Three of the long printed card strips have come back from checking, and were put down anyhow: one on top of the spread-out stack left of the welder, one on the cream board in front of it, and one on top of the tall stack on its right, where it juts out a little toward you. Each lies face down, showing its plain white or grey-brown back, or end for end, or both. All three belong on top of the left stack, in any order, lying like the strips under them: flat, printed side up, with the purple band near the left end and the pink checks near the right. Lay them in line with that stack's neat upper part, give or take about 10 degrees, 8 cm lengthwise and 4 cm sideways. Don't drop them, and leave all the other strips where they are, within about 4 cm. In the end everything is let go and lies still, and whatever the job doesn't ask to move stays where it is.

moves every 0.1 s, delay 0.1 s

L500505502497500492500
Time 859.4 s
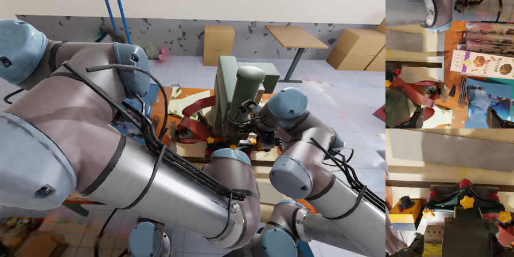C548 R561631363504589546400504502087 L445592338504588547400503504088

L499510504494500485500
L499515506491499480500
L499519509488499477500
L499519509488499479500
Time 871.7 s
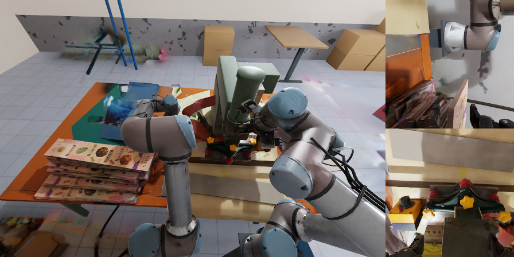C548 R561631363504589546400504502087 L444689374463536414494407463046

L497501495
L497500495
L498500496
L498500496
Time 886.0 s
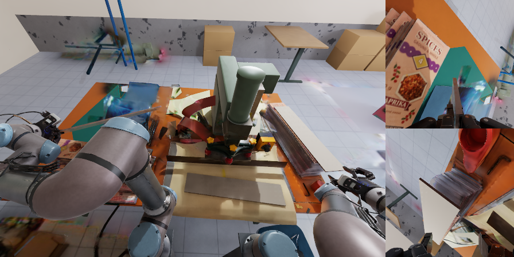C548 R668668338513555583425560472067 L331658386486571569469431565008

R520506489503494469500 L477507499503513502493
R520506489502494468500 L477507499504513501493
R516505491501495475500 L482506500503510501493
R515506491500495475495 L482507500503509501493
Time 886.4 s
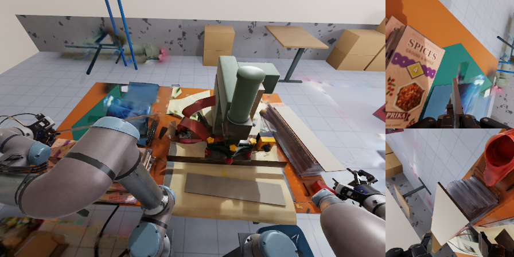C548 R672669336521548585442576471067 L326659385492569572477429566008

R516507491499495474495 L482507500503509500493
R517509490498495472494 L480508499503510500493
R518510489497494470490 L478508499503511500493
R516510489496495471500 L479508499504510500493
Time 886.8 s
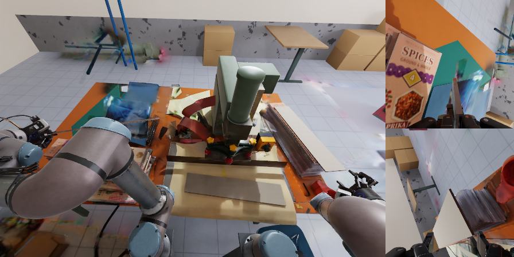C548 R676671334527543586461587469062 L322660385497568574482427566008

R515509489496495473500 L480508499504510500493
R511507492497497480500 L480509499504509499493
R507505494498498487500 L479510499504510499493
R504503497499499493500 L479510499504510498493
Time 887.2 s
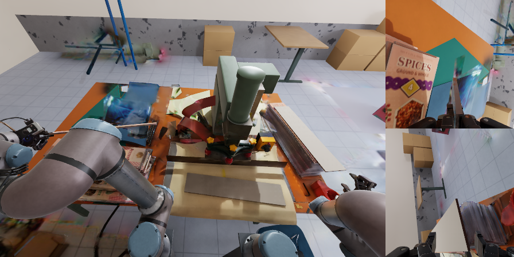C548 R680672332533538587482592466057 L317661385503565576488425565008

R502502498499499497500 L478511499505510498493
L478511499505510498493
L478511499505510498493
L478511499506510498493
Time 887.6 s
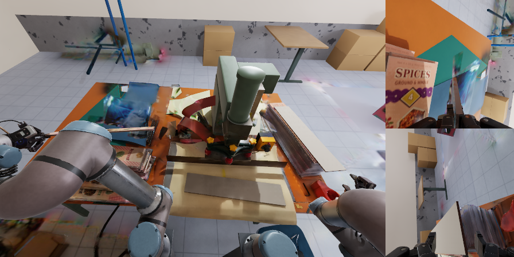C548 R681673331533537587486593465057 L312663384510562577493423563008

L478511499506509498493
L478512499506509498493
L478512499507509498493
L478512499507509498493
